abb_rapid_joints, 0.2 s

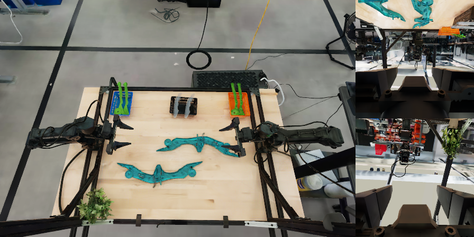R joints -3 22 0 21 -8 -5, -12 -195 194, -9 100 -2, -99 -9 -10, 67. L joints 5 4 9 -14 6 0, -7 231 198, -5 -99 -14, 100 -5 -2, 66. Camera -299 12 1035, 42 0 -91, 1 -100 1
T_ROB_R: MoveAbsJ [-2.7,21.9,0.4,21.3,-8.1,-4.9], vmax, fine, tool0;
T_ROB_R: g_MoveTo 67.3;
T_ROB_L: MoveAbsJ [5.1,3.6,9.4,-14.2,5.7,0.1], vmax, fine, tool0;
T_ROB_L: g_MoveTo 66.0;

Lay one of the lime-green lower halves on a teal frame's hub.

T_ROB_R: MoveAbsJ [-6.8,35.2,2.9,33.0,-13.5,-7.4], vmax, fine, tool0;
T_ROB_R: g_MoveTo 59.5;
T_ROB_L: MoveAbsJ [15.7,9.8,15.5,-20.8,9.0,-1.4], vmax, fine, tool0;
T_ROB_L: g_MoveTo 55.8;
